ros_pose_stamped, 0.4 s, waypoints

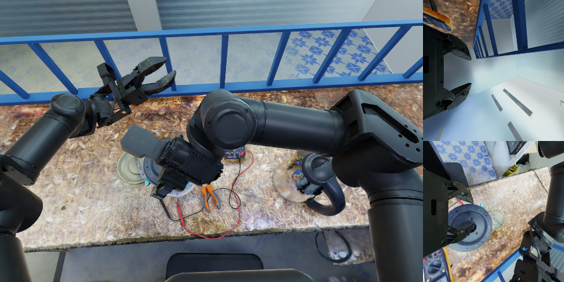R 338 158 192, 16 44 -88, 94 -34 0, 61. L 637 135 317, 43 -85 29, -31 17 94, 71. Camera 160 19 747, 47 0 -88, 1 -100 0
right_pose: {position: {x: 0.3385, y: 0.1578, z: 0.1922}, orientation: {x: -0.795, y: -0.557, z: -0.198, w: 0.139}}
right_gripper: {position: 0.0607}
left_pose: {position: {x: 0.6367, y: 0.1352, z: 0.3165}, orientation: {x: 0.589, y: 0.078, z: 0.266, w: 0.759}}
left_gripper: {position: 0.0711}

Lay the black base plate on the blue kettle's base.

right_pose: {position: {x: 0.3394, y: 0.1569, z: 0.1881}, orientation: {x: -0.795, y: -0.557, z: -0.199, w: 0.138}}
right_gripper: {position: 0.0562}
left_pose: {position: {x: 0.6368, y: 0.1353, z: 0.3166}, orientation: {x: 0.589, y: 0.078, z: 0.266, w: 0.759}}
left_gripper: {position: 0.0713}
